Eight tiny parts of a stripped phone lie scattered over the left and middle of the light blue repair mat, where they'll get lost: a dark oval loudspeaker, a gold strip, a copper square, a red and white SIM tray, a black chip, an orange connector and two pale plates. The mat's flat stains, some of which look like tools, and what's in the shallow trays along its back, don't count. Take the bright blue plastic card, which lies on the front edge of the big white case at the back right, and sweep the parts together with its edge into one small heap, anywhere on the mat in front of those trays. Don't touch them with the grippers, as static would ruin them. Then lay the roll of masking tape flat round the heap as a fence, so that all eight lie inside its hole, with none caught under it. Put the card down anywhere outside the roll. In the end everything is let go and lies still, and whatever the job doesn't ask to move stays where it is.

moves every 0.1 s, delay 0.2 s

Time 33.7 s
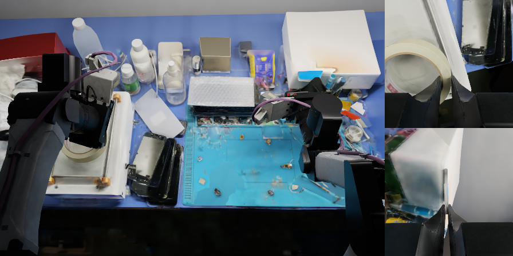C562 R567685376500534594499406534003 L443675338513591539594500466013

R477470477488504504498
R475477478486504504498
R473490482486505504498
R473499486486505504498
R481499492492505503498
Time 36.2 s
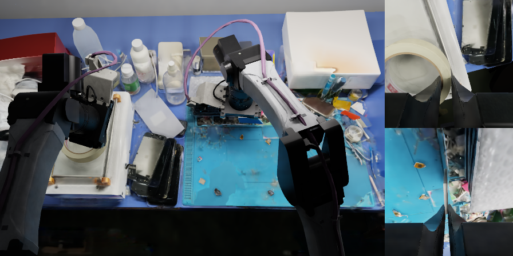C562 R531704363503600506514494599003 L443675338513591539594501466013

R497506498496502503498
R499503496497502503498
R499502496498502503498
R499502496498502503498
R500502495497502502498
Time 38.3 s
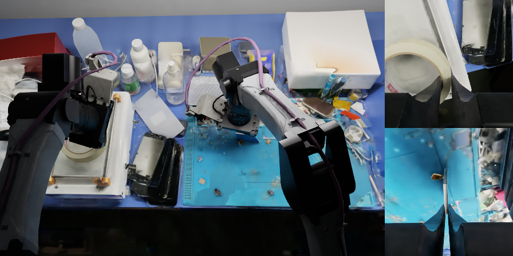C562 R528709350500600503531497595003 L443675338513591539594501466013

R477502450498524502498
R480502459498519502498
R484502468498515501498
R491486485500509502498
R495471497501505503498
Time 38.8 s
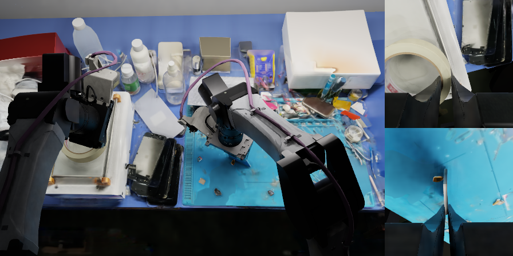C562 R521709337501600502553498585003 L443675338513591539594501466013

R507476510501505503498
R516483525503506503498
R524494525502507501498
R530499524500507499498
R530502524499506499498
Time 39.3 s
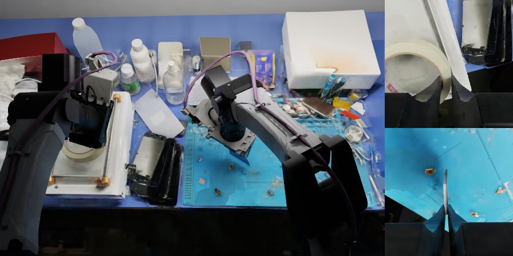C562 R525704340499600501562500578003 L443675338513591539594501466013

R526499524501505499498
R528498526502505500498
R530499526502505500498
R528501524501504500498
R529504524501506499498
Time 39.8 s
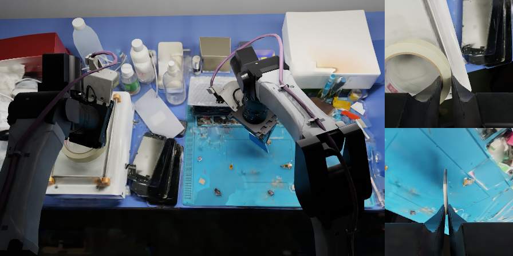C562 R537705349499600500571500570003 L443675338513591539594501466013

R529507525501506499498
R520505519501504499498
R505506503
R489507489501497500498
R482506482501497500498
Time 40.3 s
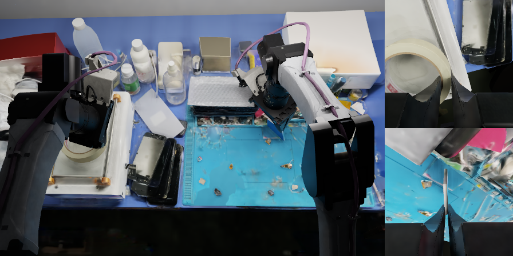C562 R548708357499600500578501562003 L443675338513591539594501466013

R478500477501497500498
R471500472
R467501468
R464501465
R462501463
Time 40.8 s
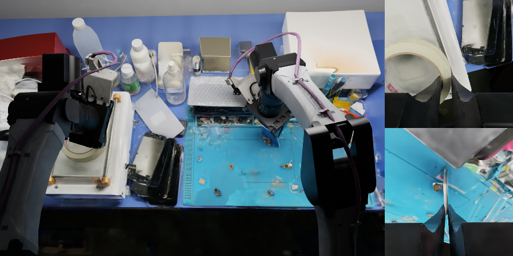C562 R542709351500600502577498564003 L443675338513591539594501466013

R463501463
R463501462
R464501462
R464501462
R471501469
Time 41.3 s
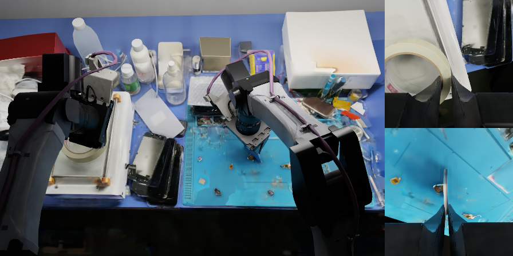C562 R528710340501600502576498565003 L443675338513591539594501466013

R479501475
R490486489500502503498
R495470500502502503498
R489473490502497503498
R480479482504491503498
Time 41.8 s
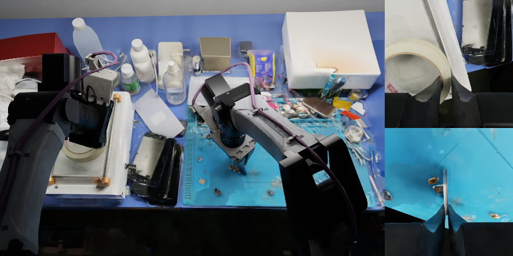C562 R522708333501600498577500564003 L443675338513591539594501466013

R477486468503488502498
R480491467502488501498
R480493467502488501498
R479494467503488501498
R477493464503487502498
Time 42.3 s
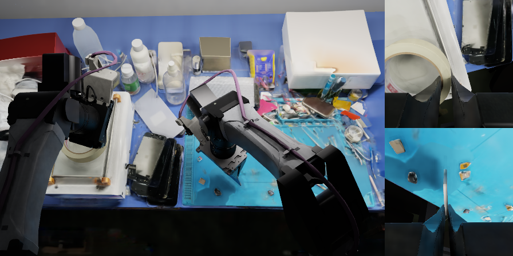C562 R515706325501600498570501572003 L443675338513591539594501466013

R476496463503486502498
R477500463503485502498
R483500470503488502498
R497510486501493500498
R509519502500498499498
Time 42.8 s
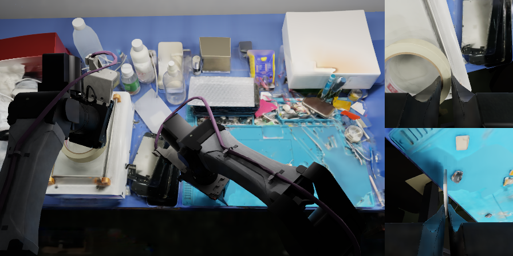C562 R505708311501600498555501584003 L443675338513591539594501466013

R511517504
R510510513500499499498
R508505522503498500498
R515505531503498499498
R521505535502498497498
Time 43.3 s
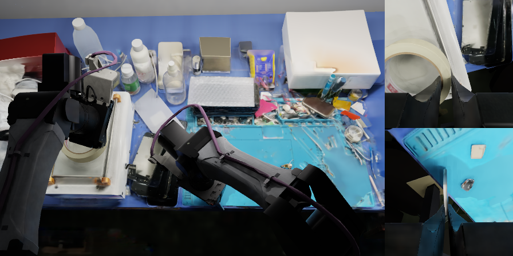C562 R504709313497600498555504583003 L443675338513591539594501466013

R525505537502500497498
R527505537502503496498
R523505528502502496498
R519505520502501496498
R509488509504497497498
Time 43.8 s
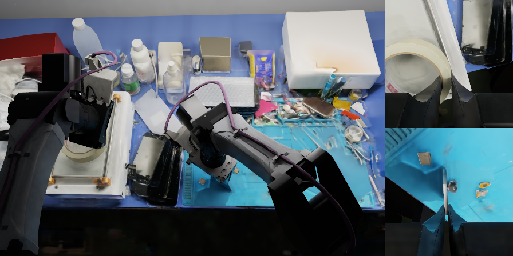C562 R512710326496600499561504579003 L443675338513591539594501466013

R501470504506495498498
R486475497504499498498
R472484493504504499498
R470492490503505499498
R471498486502508498498
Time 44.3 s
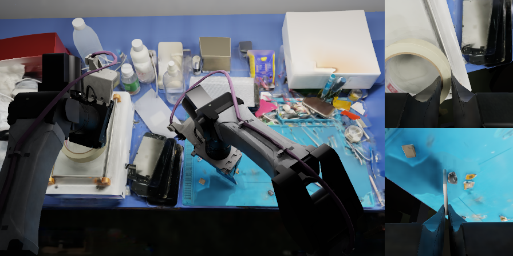C562 R511705327497600499562503579003 L443675338513591539594501466013

R475501487501509498498
R476500488502509498498
R478498490503507499498
R485498494503505499498
R488500496502505499498
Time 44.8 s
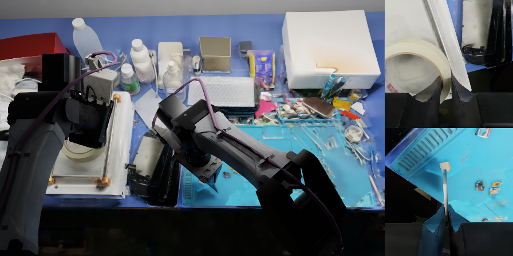C562 R500705322498600498569503573003 L443675338513591539594501466013

R489501497502505499498
R488502496502505499498
R488502496502504499498
R489501496502504498498
R489501496502504498498
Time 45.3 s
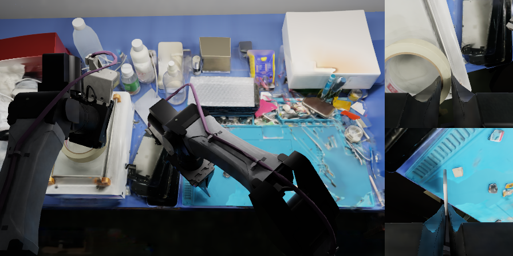C562 R496706320498600498574503567003 L443674338513591539594501466013

R489501497503504499498
R492501497503502499498
R495500498
R497499499
R497499500
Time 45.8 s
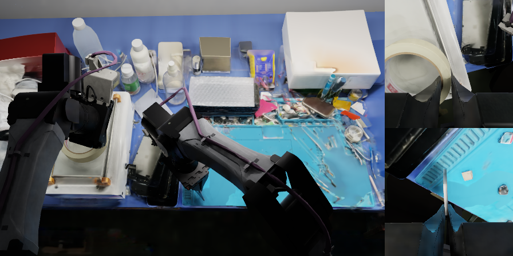C562 R494707319498600498578503563003 L443674338513591539594501466013

R497499500
R497499500502498499498
R498499501
hold
hold
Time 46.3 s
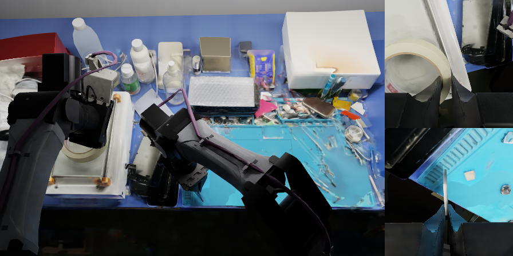C562 R493707318498600498577502564003 L443674338513591539594501466013

hold
hold
hold
hold
R509512500499500499498
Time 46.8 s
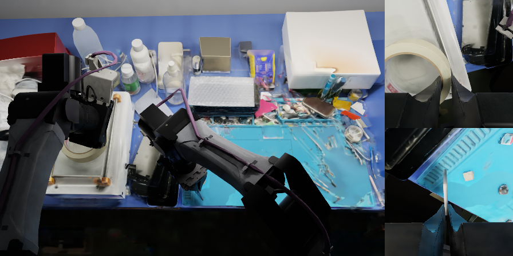C562 R493707319499600500577501564003 L443674338513591539594501466013

R518524501497501497498
R521525499496501496498
R526514503497505497498
R528502511500509500498
R540502518500516499498
R549502522500522498498
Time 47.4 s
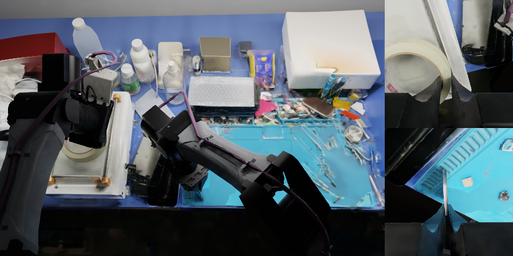C562 R494710320497600500578502562003 L443674338513591539594501466013

R540502515500518498498
R540502512500519498498
R542502511499520498498
R538502508499517498498
R532502505499514497498
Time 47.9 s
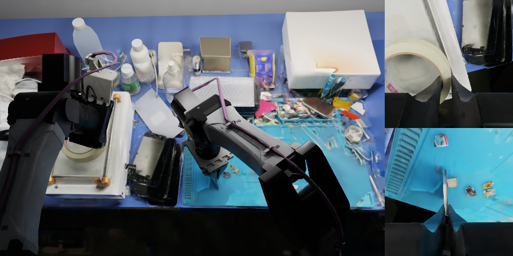C562 R507710328497600500590503543003 L443674338513591539594501466013

R524502500500509498498
R512487500502505499498
R505472502503502500498
R488476505501507499498
R470483513502512501498
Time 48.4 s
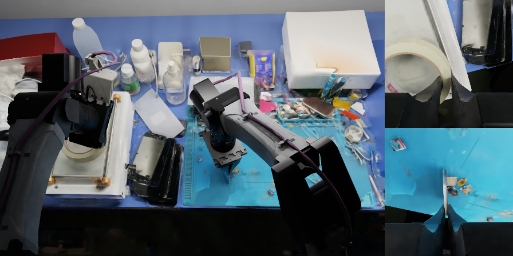C562 R513709329499600498594501534003 L443674338513591539594501466013

R467495512501514500498
R466507504497515499498
R465507504497518499498
R466502508500517500498
R464503509501519501498
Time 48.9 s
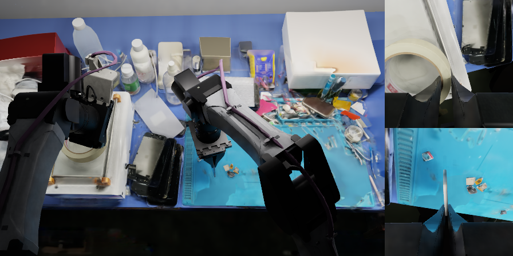C562 R501705335500600499598500521003 L443674338513591539594501466013

R463507509500521500498
R474508506500518500498
R497510502500513500498
R517509500500509500498
R529506498500511500498
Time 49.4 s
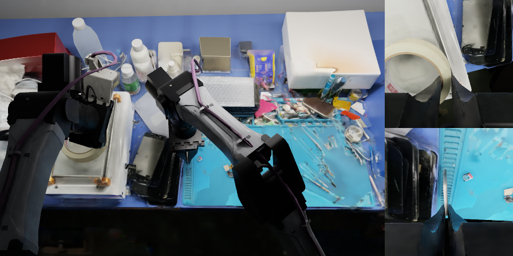C562 R488708338499600500600501503003 L443674338513591539594501466013

R537500497499514499498
R546501495498519499498
R551501494499522499498
R543501493499519498498
R544501490499520497498
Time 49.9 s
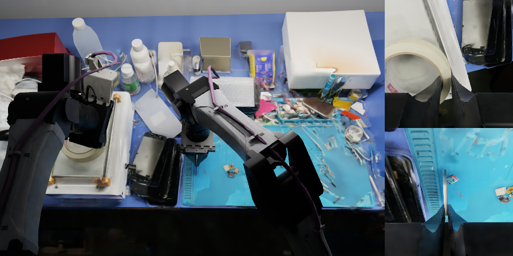C562 R498710337496600501599504488003 L443674338513591539594501466013

R544502486499521498498
R540502487498518497498
R533502490499514497498
R524502492500511498498
R514486496501506498498
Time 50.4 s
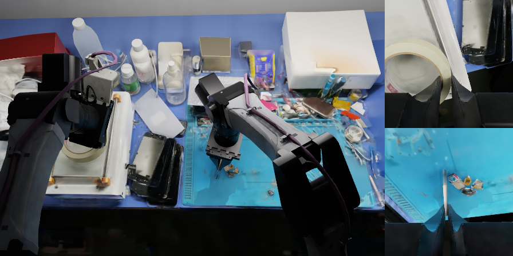C562 R510710334497600500594503467003 L443674338513591539594501466013

R505471501502503499498
R515473498503499500498
R526481498504497501498
R539489489502495500498
R539495488501496499498
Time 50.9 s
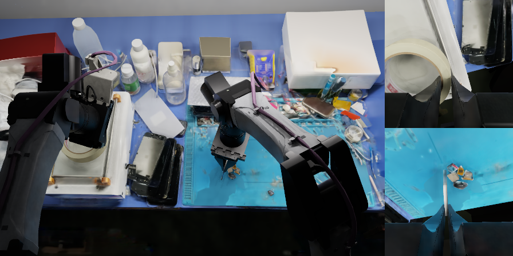C562 R513706332498600499594501465003 L443674338513591539594501466013

R540496486501494499498
R542495484502492500498
R547493482502491500498
R539492487502492501498
R538494486502491500498
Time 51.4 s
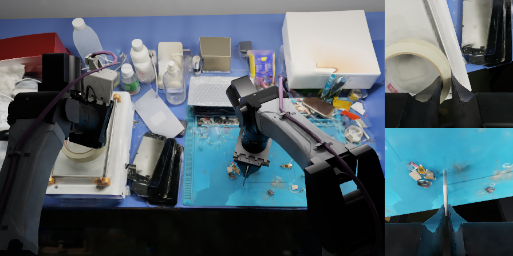C562 R528706326500600498596500471003 L443674338513591539594501466013

R540497484502490500498
R545497480502489500498
R547498481503489500498
R547499481502488500498
R546500480502488500498
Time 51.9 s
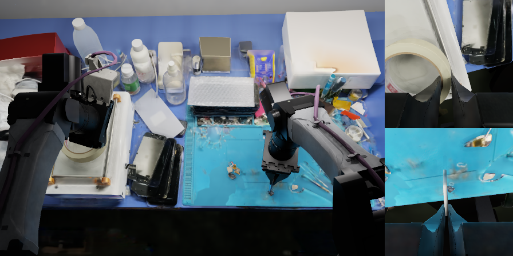C562 R543706321499600499598501480003 L443674338513591539594501466013

R545503480502487500498
R545504479502486500498
R537504482501487500498
R516513484499489500498
R496522487497491500498
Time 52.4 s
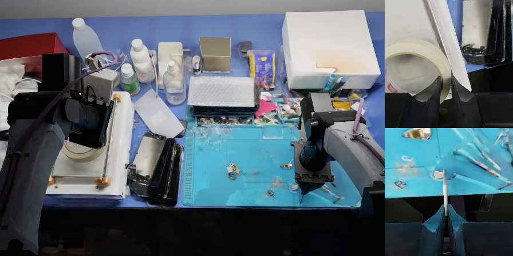C562 R560707315499600499600501492003 L443674338513591539594501466013

R485519487496499500498
R479515486495506500498
R470510493497513502498
R458507500499519505498
R460505502499518506498
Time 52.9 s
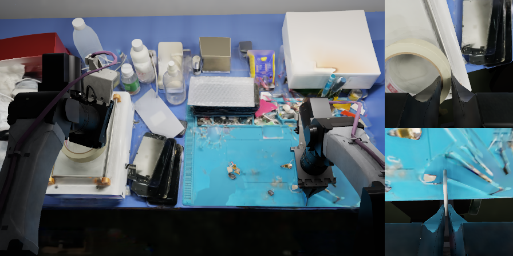C562 R558710315505600501600495496003 L443674338513591539594501466013

R457505503499522507498
R454505504498525507498
R463506502498520506498
R463505504498522506498
R460505507498524505498
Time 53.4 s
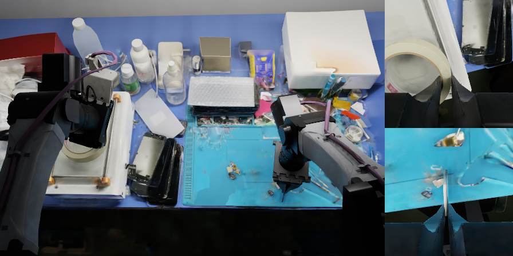C562 R544710319504600502597497476004 L443674338513591539594501466013

R467506505498519505498
R466506507498520504498
R464506510498522504498
R469506508498517504498
R468506509497512503498
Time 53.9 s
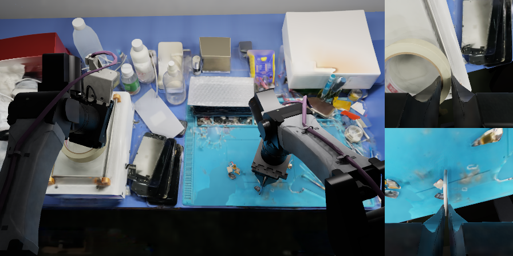C562 R532710324503600502590498456004 L443674338513591539594501466013

R468506512497508503498
R472506509497505503498
R481506503497504503498
R487506500497504502498
R493489500499503503498
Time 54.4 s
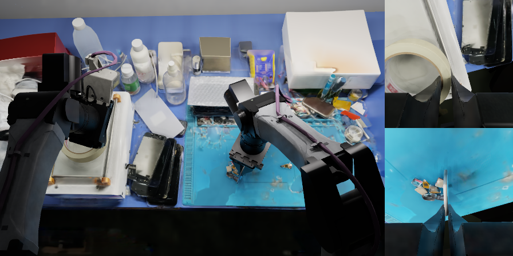C562 R522710330502600502586500449003 L443674338513591539594501466013

R498471500501503504498
R502469499500502503498
R503471500501501503498
R501477501502501503498
R500482502503501504498
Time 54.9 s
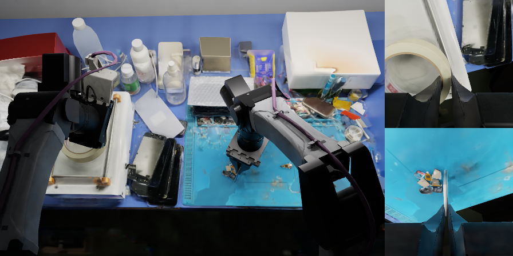C562 R521706330503600498585497448003 L443674338513591539594501466013

R500484502503501504498
R500485502503501504498
R500485502503501504498
R500485502503501504498
R501487502503501503498
R501492501
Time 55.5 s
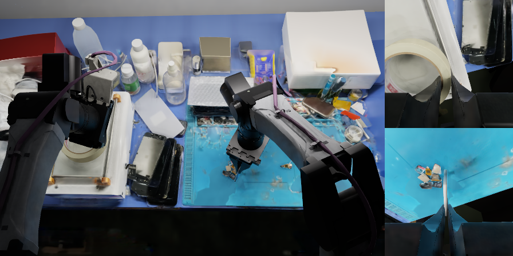C562 R521703330501600499585499448003 L443674338513591539594501466013

R501498500
hold
hold
hold
hold
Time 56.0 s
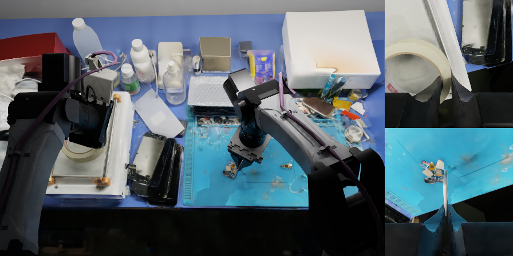C562 R521701330499600501585501447003 L443674338513591539594501466013

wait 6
R515505497498495499498
R529509495497489499498
R536511492496487498498
R539509494497482499498
R539505500499479500498
R533502502501481501498
R533508501499481501498
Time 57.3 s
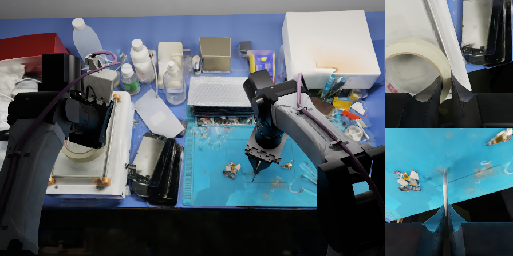C562 R534704329500600496591498459003 L443674338513591539594501466013

R534514499497480500498
R532517498496481500498
R535520498496480500498
R538522498495478500498
R532522497495481500498
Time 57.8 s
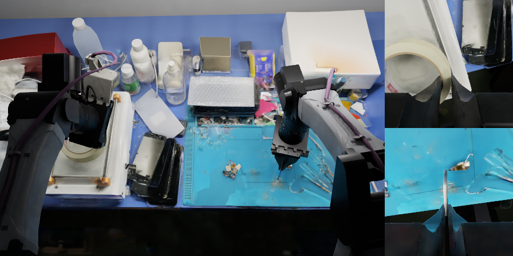C562 R548705331500600497598500478003 L443674338513591539594501466013

R532524497495479500498
R532525498496476501498
R516529495495480500498
R498533491495486500498
R483528489495491499498
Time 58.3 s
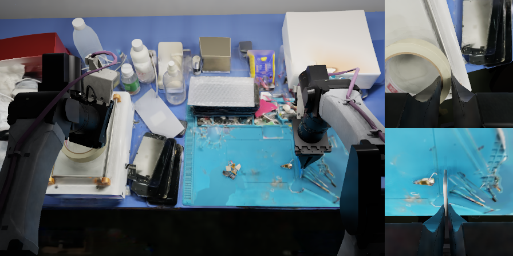C562 R561709333499600498600501500003 L443674338513591539594501466013

R476526488494494499498
R465526486494496500498
R455526484493498502498
R445522488494500505498
R441518492495502506498
